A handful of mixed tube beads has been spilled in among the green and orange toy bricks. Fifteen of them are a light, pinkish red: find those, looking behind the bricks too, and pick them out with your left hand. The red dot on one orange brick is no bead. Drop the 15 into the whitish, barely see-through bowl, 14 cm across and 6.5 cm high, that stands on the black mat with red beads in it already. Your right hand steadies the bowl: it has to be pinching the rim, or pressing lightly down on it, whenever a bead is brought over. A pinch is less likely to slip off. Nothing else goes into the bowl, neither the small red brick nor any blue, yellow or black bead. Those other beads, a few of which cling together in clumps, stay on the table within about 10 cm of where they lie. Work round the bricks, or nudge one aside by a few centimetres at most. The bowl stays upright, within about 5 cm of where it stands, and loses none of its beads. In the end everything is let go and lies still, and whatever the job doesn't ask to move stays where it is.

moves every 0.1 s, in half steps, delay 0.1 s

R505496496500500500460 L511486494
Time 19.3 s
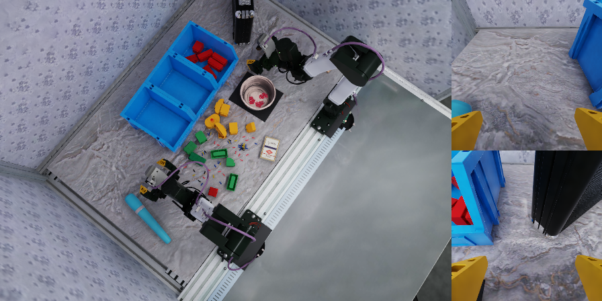C579 R530806413430550552558496582094 L432802286423544546553502585095

R511492494500500500460 L521474488
R522482484497500499460 L553442481496502495460
R529470475496502499474 L579416477495502491460
R537456460485504501484 L615412483485506476460
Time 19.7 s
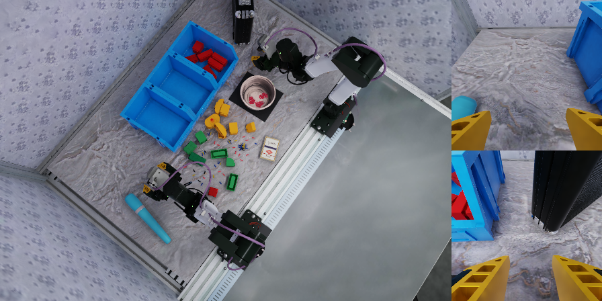C579 R532806411431551551558496582039 L436796285424544547554502584066

R542458445474506499500 L639436485472508457460
R547472428458506494500 L652464493457508439469
R547486416445506490500 L662480490448506431489
R540494414443504488500 L670500489439506428500
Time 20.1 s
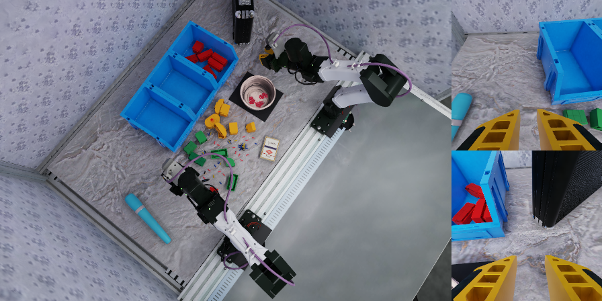C579 R538797405431554549560504580030 L456778290436556553563499578017

R530488415444504492500 L672508484435502430500
R525488419451502494500 L661514488436500438500
R521486422456502496500 L651512489438496445500
R516486431465502497500 L628508491450492460500
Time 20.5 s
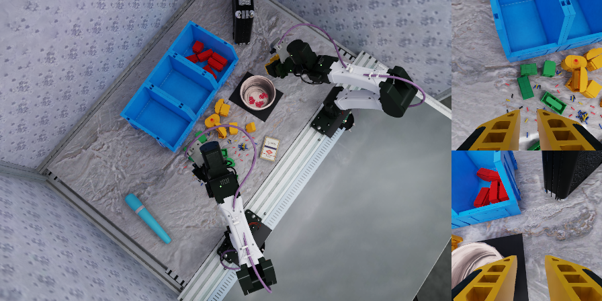C579 R542796393434567536562521576030 L484776298465585540572497569017

R510482439474502499500 L611502497460490472500
R504480450484502502500 L589502499472488482500
R501480460491502503500 L572500504481488490500
R497478473495504504500 L548498504490488495500
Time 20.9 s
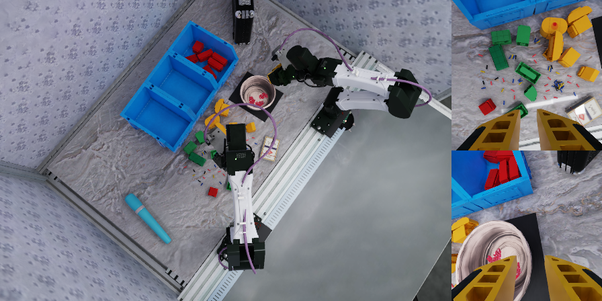C579 R544797384436572526562528573030 L501777302478594526573498568017

R497482486499506504500 L532496501493488498500
R499482498503508503500 L515494495494490502500
R499482504503506503500 L504490492495492504500
R503482508505506502500 L496490489495494504500
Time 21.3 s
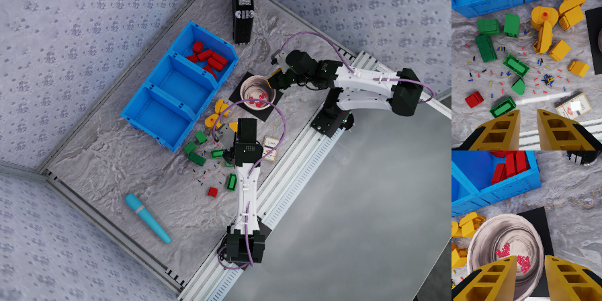C579 R543797379435573523561531573030 L508778305481595523571497571017

R501482508505506502500 L493488487495496504500
R501482508505506502500 L493488487495496504500
R500482506503504503500 L493488487495498504500
R499482504503502503500 L494492489496498506500
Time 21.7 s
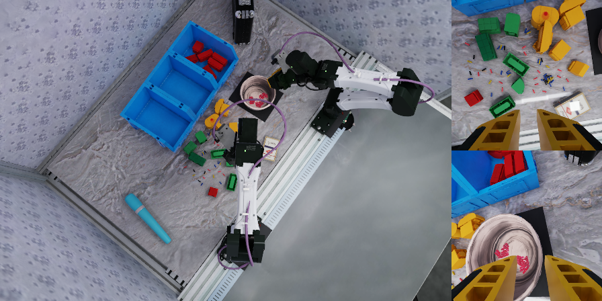C579 R544797380436573524562531572030 L508778304480595523570497572017

R497484503 L495496491495498504500
R497486503 L496500495
R497492503
R498496501
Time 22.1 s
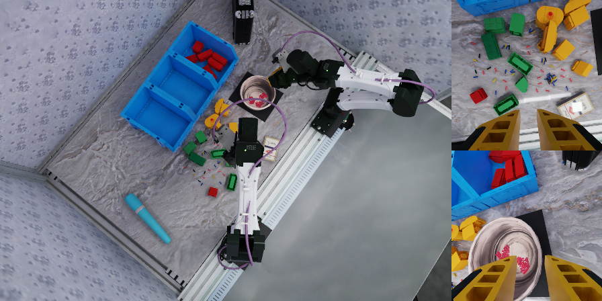C579 R544795380435572526562531572030 L508777303479596520569500572017

hold
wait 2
R497512503 L485510499498494501505
R494526506 L467518497494486500505
R491542510 L434538494484512502500
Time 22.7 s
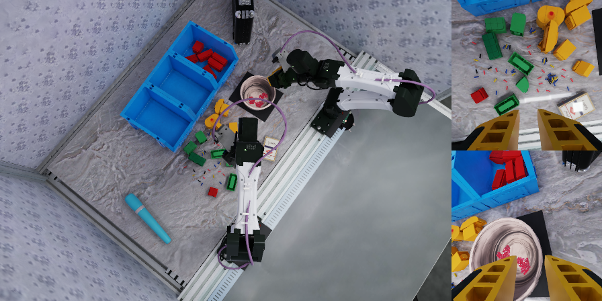C579 R544794380435572526562531572030 L507777303478596519569501573019

R487558511 L407554488474538505500
R487566511 L407560488470582506500
R484560510 L425564492472618506500
R483544506502498506500 L443560501476642504500
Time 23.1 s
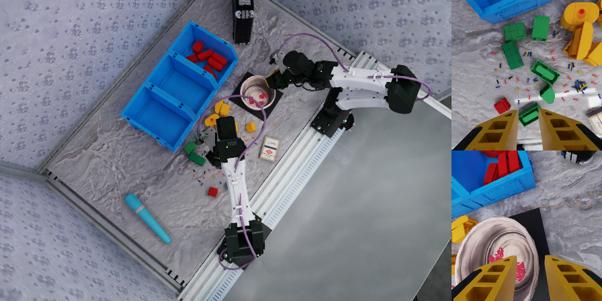C579 R542800382437573526564530571030 L494782300476597510574511567021

R484534503503496508500 L448554508480654505500
R490524501502496506500 L450552514485658505500
R496518499 L450552515487662507500
R499518498 L446560515488662508500
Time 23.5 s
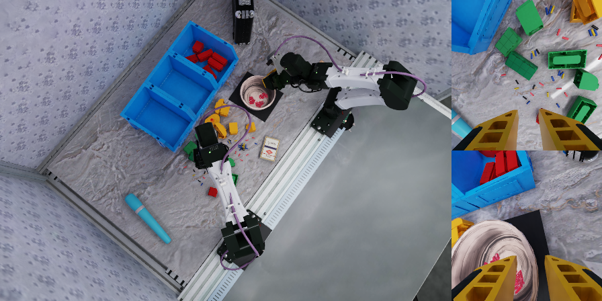C579 R540804383435571527563531571030 L482790298480597510598520500021

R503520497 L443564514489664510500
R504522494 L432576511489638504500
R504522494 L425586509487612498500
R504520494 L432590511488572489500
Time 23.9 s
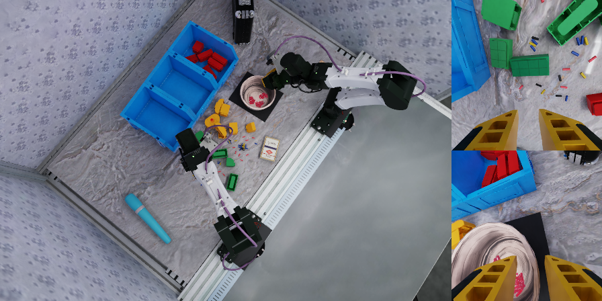C579 R540804383435571527563531571030 L471799297485598510577518439021

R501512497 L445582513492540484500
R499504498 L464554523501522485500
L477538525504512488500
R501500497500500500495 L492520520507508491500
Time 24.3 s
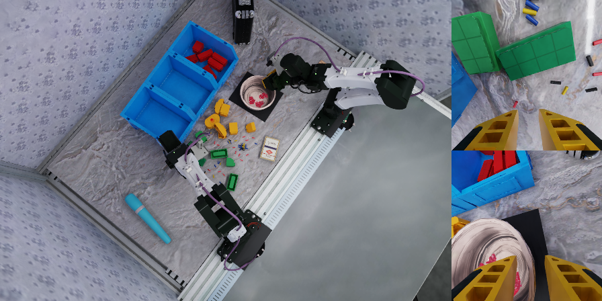C579 R540806383435571526563530572030 L462812296492600501565506424021

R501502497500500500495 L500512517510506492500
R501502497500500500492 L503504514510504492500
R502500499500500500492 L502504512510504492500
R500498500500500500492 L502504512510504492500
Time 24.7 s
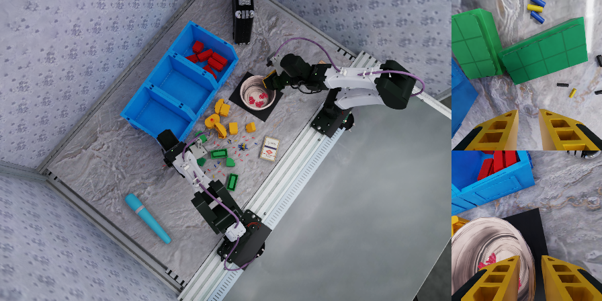C579 R540806383435571526562530572021 L461814297493600500564505423021

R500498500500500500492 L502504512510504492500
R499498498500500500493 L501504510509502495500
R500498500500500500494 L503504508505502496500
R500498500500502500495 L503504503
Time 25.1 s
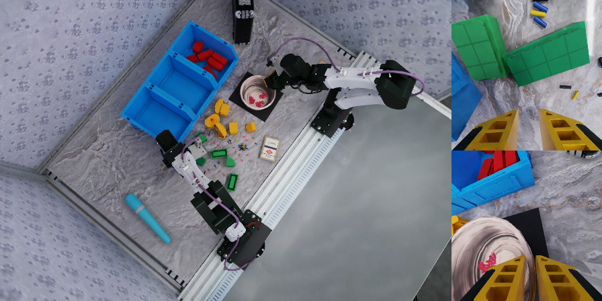C579 R540807383435571526562530572009 L461814298495600504563506423021

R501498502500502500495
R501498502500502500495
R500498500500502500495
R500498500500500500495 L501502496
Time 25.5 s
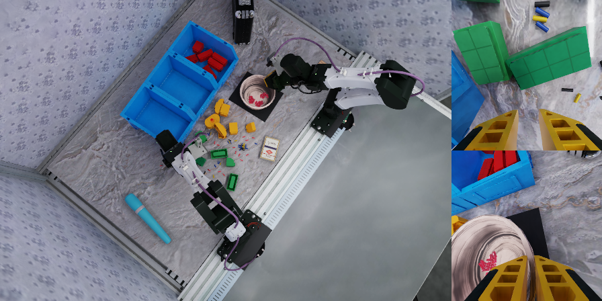C579 R540807383435571526562531572006 L461814299496600505563507422021

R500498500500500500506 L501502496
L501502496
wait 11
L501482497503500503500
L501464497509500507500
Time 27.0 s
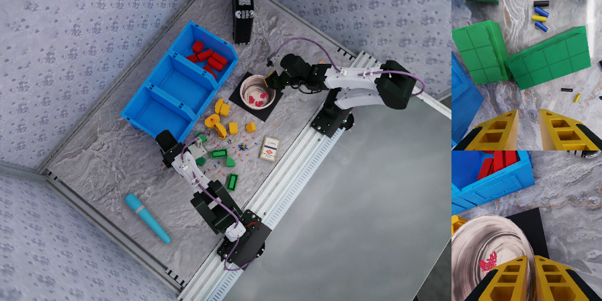C579 R540806383435571526562530572006 L461814298496600505563506422021

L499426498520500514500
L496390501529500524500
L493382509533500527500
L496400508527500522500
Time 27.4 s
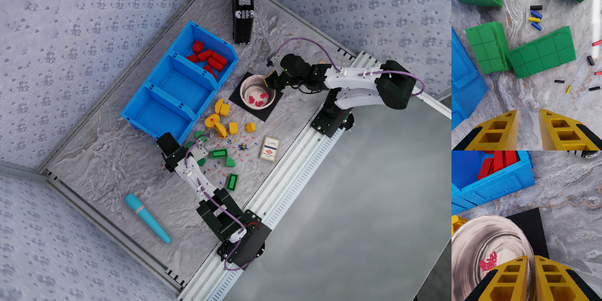C579 R540806383435571526562530572006 L462806297491599512562515423021

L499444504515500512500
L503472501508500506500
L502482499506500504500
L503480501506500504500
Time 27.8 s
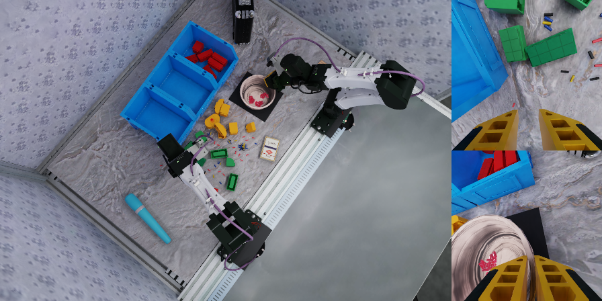C579 R540806383435571526562530572006 L461799298485597519561524425021

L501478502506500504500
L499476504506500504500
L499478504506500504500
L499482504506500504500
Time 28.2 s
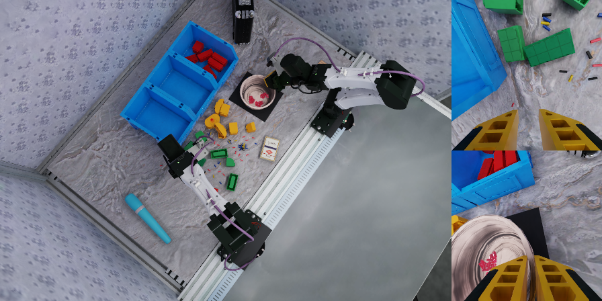C579 R540806383435571526562530572006 L461799298485597519561524425021

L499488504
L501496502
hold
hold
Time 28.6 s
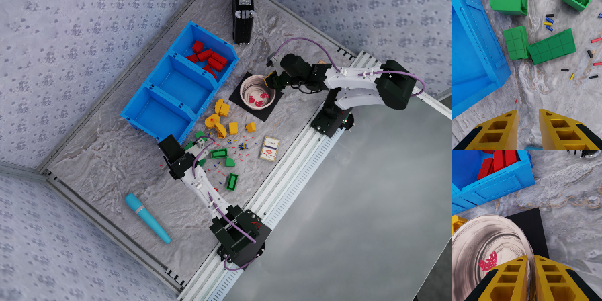C579 R540806383435571526562530572006 L461797298483596521561527425021

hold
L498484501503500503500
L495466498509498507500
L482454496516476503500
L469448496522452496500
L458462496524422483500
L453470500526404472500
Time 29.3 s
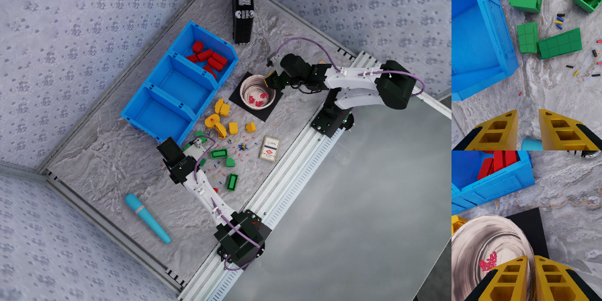C579 R540806383435571526562530572006 L459791297478594525569533435021

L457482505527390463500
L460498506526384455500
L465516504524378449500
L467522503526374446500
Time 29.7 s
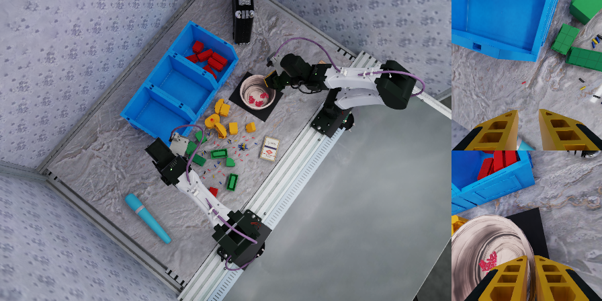C579 R540806383435571526562530572006 L452787296477594526594528483021

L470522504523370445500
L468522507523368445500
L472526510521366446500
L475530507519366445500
